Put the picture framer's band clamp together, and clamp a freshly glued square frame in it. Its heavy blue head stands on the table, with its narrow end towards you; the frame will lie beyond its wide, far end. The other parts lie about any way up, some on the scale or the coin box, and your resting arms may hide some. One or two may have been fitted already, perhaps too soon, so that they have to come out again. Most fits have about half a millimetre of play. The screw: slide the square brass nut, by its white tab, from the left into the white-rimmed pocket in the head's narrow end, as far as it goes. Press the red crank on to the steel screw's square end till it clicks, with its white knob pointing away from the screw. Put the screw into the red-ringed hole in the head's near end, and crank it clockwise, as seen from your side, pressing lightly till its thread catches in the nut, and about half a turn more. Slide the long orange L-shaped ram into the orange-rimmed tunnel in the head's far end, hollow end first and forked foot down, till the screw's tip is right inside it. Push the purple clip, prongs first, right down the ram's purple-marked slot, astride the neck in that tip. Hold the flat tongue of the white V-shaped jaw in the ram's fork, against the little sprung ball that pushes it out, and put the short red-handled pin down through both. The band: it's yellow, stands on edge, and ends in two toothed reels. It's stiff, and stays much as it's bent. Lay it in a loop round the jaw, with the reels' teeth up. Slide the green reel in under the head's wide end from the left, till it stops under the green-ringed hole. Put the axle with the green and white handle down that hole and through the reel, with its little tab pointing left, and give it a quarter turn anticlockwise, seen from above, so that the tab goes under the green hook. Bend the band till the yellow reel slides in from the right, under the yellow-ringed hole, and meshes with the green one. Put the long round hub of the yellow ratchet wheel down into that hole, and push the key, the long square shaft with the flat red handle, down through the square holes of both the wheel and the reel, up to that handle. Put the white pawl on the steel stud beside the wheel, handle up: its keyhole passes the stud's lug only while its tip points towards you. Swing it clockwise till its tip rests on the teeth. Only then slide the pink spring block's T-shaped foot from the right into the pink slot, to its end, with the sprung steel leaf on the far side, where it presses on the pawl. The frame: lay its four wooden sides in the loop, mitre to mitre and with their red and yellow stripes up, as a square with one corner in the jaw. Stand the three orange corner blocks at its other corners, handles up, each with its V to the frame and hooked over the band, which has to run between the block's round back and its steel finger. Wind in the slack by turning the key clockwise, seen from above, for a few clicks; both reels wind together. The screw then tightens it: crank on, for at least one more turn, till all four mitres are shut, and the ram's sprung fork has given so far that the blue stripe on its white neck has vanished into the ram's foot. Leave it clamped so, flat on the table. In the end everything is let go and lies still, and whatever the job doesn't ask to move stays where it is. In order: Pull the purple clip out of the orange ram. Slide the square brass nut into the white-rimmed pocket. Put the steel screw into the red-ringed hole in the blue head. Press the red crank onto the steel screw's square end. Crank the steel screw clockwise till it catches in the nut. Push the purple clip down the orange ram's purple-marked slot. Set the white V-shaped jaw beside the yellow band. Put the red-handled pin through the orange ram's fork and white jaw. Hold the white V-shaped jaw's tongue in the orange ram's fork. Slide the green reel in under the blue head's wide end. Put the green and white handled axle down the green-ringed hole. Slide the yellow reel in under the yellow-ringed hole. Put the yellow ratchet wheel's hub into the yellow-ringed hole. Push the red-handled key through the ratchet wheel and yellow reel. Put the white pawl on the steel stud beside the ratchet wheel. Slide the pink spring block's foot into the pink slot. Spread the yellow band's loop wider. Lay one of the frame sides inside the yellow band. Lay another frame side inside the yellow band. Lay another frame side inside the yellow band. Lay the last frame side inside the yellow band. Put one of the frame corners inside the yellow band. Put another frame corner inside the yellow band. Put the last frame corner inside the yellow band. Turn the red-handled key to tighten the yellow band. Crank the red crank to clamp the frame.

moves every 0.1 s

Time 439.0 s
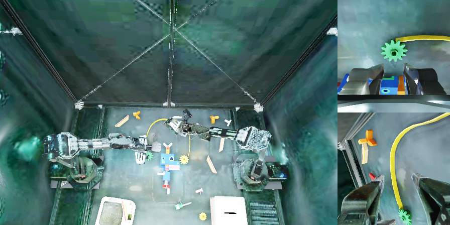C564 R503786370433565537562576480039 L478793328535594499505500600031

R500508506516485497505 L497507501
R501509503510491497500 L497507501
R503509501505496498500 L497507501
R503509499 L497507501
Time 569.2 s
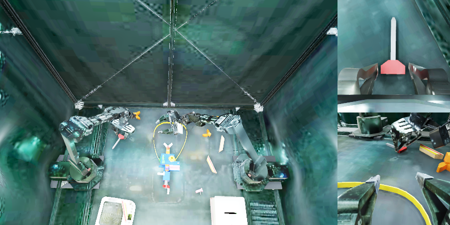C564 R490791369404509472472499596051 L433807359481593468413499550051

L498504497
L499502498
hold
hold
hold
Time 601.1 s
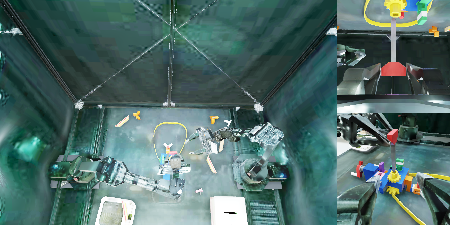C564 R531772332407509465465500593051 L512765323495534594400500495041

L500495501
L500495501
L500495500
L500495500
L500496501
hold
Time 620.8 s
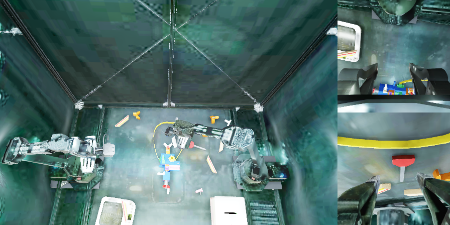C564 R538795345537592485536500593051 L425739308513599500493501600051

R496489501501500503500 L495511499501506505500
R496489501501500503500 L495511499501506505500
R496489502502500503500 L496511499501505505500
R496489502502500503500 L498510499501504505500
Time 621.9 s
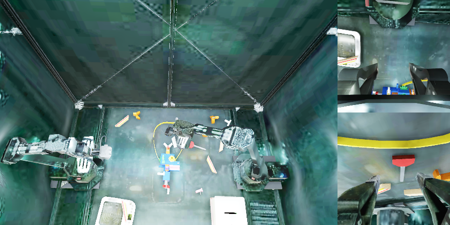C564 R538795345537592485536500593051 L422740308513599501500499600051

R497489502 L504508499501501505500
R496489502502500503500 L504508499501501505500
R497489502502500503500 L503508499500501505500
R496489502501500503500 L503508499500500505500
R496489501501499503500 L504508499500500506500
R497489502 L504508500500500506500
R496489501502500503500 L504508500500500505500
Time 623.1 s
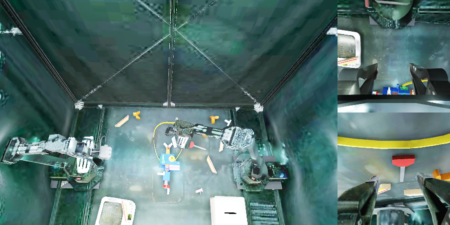C564 R538795345537592485536501593051 L422740308513599501500499600051

R496489502502500503500 L504508499500500505500
R496489502502500503500 L504508500500500505500
R496489501 L504508499500500505500
R496489501 L504508500500500505500
R496489501 L504508500500500505500
R497489502 L504508500500500505500
R497489502 L504508499501500505500
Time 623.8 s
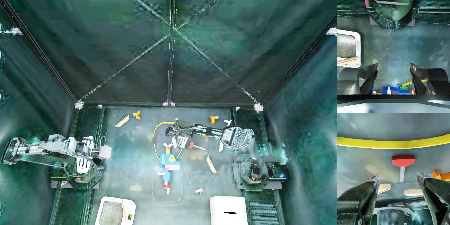C564 R538795345537592485536501593051 L422740308513599501500499600051

R496489501 L504508499501500505500
R496489501 L504508499500501505500
R496489501 L504508499500501505500
R497490501 L504508499500501505500
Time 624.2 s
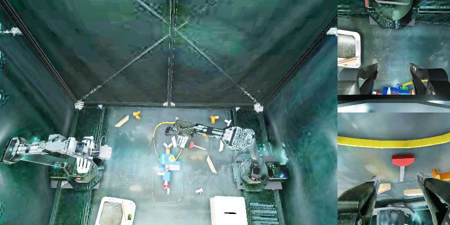C564 R537793346536592486536500593051 L422740308513599501500499600051

R498493501 L504508500500500505500
R499496501 L504508500500500505500
R500497500 L504508500500500505500
R500497500 L504508499501500505500
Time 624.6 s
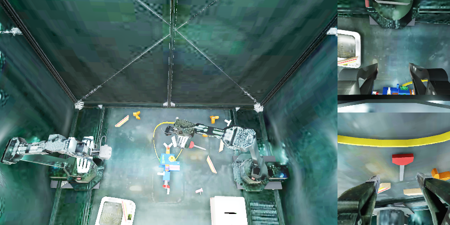C564 R537792346535593486536500593051 L422740308513599501500499600051

R500498500 L504508499501500505500
L504508499500501505500
R500498500 L504508499500501505500
L504508499500501505500
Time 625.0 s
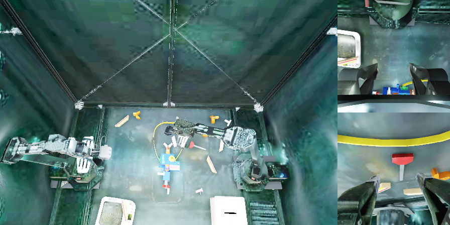C564 R537792346535593487536500593051 L422740308513599501500499600051

L504508500500500505500
L504508500500500505500
R503499502 L504508500500500505500
R505500504500499500500 L504508499501500505500
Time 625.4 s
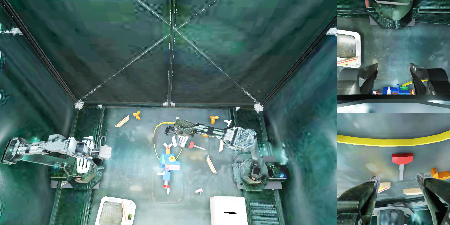C564 R537792346534593487536500593051 L422740308513599501500499600051

R507500505 L504508499501500505500
R510501505 L504508499500501505500
R510501505499498499500 L504508499500501505500
R509502504 L504508499500501505500
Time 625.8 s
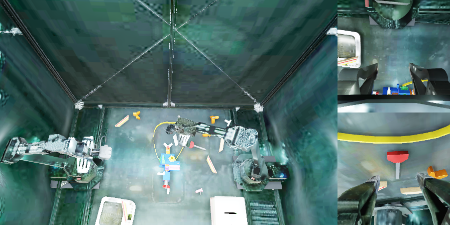C564 R539791348534593487535500594051 L422740308513599501500499600051

R507502502 L504508500500500505500
R505502500 L504508500500500505500
R504502500 L504508500500500505500
R503502500 L504508499501500505500
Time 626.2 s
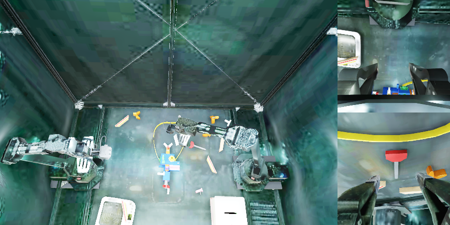C564 R539791348535593488534500594051 L422740308513599501500499600051

R503502500 L504508499501500505500
R503502500 L504508499500501505500
R503502500 L504508499500501505500
R503502500 L504508500500500505500
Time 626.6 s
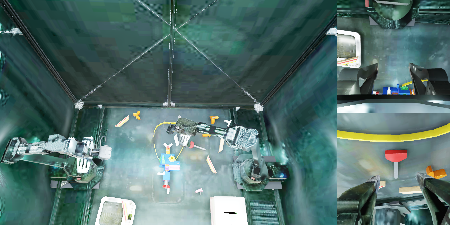C564 R540792348535593487534500594051 L422740308513599501500499600051

R502501500 L504508500500500505500
L504508500500500505500
L504508500501500505500
L504508499501500505500
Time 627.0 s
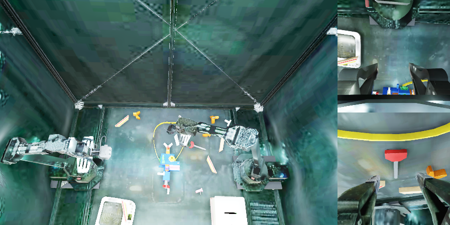C564 R540792348535593487534500594051 L422740308513599501500499600051

L504508499500500505500
L504508499500501505500
L504508499500501505500
R501508499 L504508499500500505500
R503516499 L504508499500500505500
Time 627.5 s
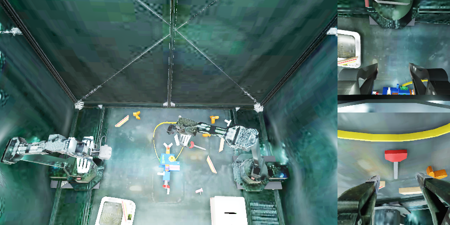C564 R541793348535593487534500594051 L422740308513599501500499600051

R503521499 L504508500500500505500
R503521499 L504508500501500505500
R504521499 L504508500500500505500
R504516499 L504508499500500505500
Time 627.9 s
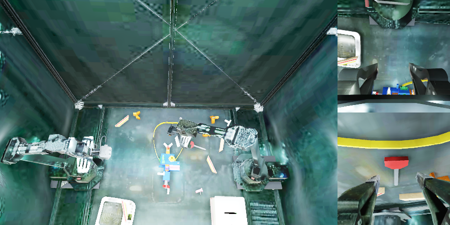C564 R541797348534593488534500594051 L422740308513599501500499600051

R503515499 L504508499500500505500
R503515499 L504508499500500505500
R504515499 L504508499501501505500
R504515499 L504508499501501505500
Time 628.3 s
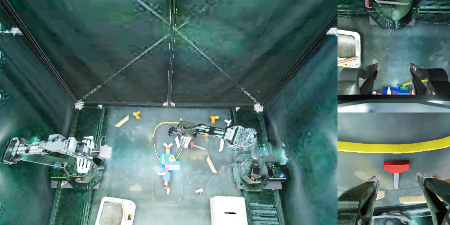C564 R541800348534593488534500594051 L422740308513599501500499600051

R504515499 L504508499500500505500
R503514500 L504508499500500505500
R503511500 L504508499500500505500
R503508499 L504508500500500505500
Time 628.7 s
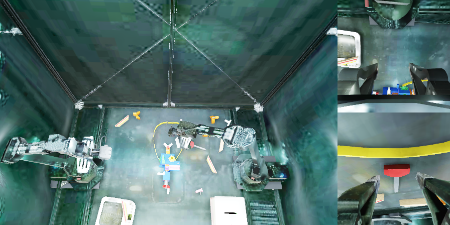C564 R542802348534593488534500594051 L422740308513599501500499600051

R503507499 L504508500500500505500
R503507499 L504508499500500505500
R503507499 L504508499500500505500
R502507499 L504508499500500505500
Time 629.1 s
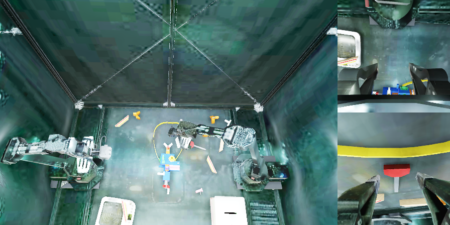C564 R542802348534593488534500594051 L422740308513599501500499600051

R502507499 L504508499500500505500
R502506499 L504508500501500505500
R501504499 L504508500501501505500
R502504499 L504508499500500505500
R502504499 L504508499500500505500
R501504500 L504508499500500505500
R501504500 L504508499500501505500
R501504500 L504508499500501505500
R501504500 L504508499500500505500
R501504500 L504508499500500505500
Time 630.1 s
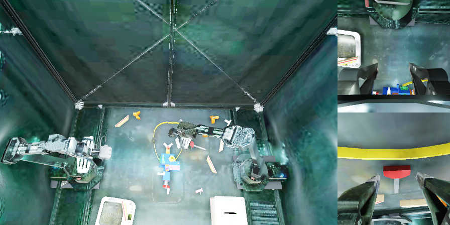C564 R542803348535593487534500594051 L422740308513599501500499600051

R501503500 L504508499500500505500
L504508500501500505500
L504508500501500505500
L504507499500500504500
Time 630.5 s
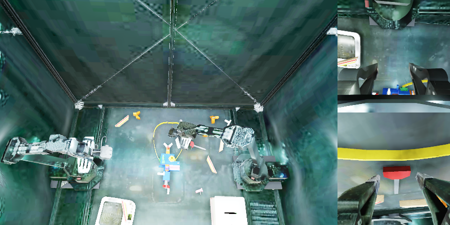C564 R542804348535593487534500594051 L422740308511599501500499600051

L503506499500500504500
R499503500 L504506499500500504500
R499506499 L503505499500500504500
R499507499 L503505499500500503500
R500507499 L503505499500501503500
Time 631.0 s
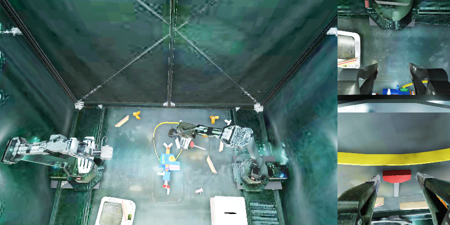C564 R542805348535593487534500594051 L422740308511599501500499600051

R500508499 L503505500500500503500
R501507498 L503505499500500503500
R501504498 L503505499500500503500
R501502498 L503505500500500503500
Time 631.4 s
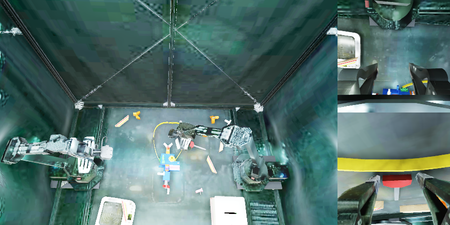C564 R542807348535593487534500594051 L422740308511599501500499600051

R501501498 L503505499500501503500
L503505500500500503500
L503505500500500503500
L503505500500500503500
L503505500501500503500
L503505500501500503500
L503504499
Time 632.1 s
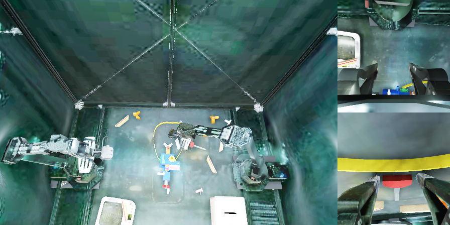C564 R543807348535593487534500594051 L422741308510599501500499600051

L502504499
L502504499
L502504500
L502503499
L502503499
L502503499
L502503499
L502503500
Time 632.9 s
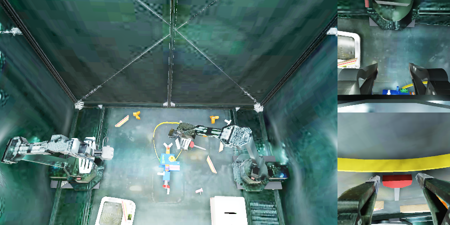C564 R543807348535593487534500594051 L422741308510600501500499600051

L502503500
L501502500
hold
hold
R499501500500499500460
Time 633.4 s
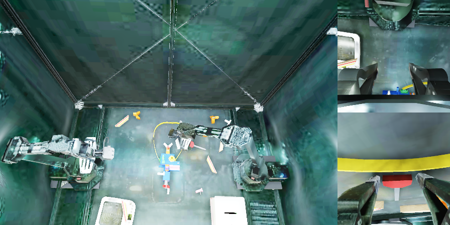C564 R542807347535593487534500594047 L422741308509600501500499600051

R500500500500499500460
R500500501500500500460
R500501500500500500460
R499500500500500500460
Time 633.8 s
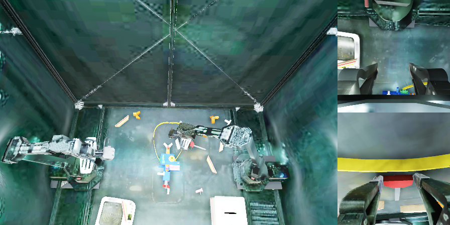C564 R542807347535593487534500594042 L423742308508600501500499600051

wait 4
R499488501
R499477501
R497470500505501499490
R493466501511503499490
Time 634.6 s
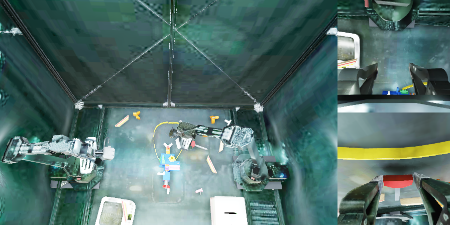C564 R544803347539591488536497593042 L423742308508600501500499600051

R490469500516504498490
R489473499519505498490
R488475500521505499490
R487475500522505500490
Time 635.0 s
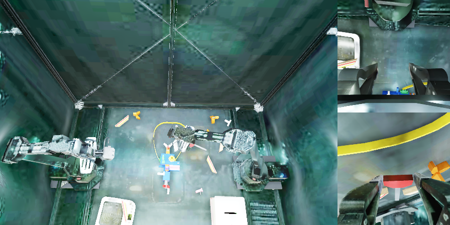C564 R542796346544590505542475587042 L423742308508600501500499600051

R486475500522505502490
R485475500522505503490
R485475501522505504490
R484474500522505505490
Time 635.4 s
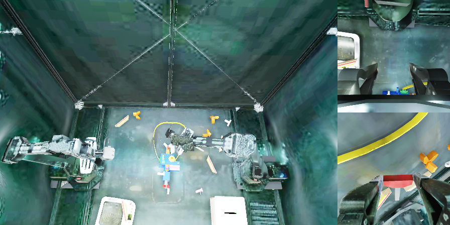C564 R538791345545586524549454574042 L423742308508600501500499600051

R483474499522505507490
R483473499522505508490
R482472498521504510490
R482472498521504511490
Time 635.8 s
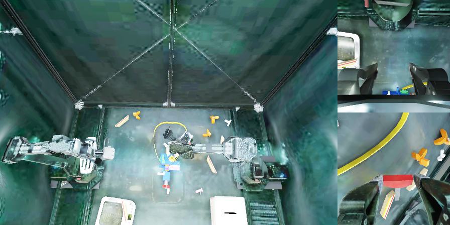C564 R534785344542580542557441557042 L423742308508600501500499600051

R482471497521504512490
R482471496520504513490
R481470495520504514490
R481469494519503515490
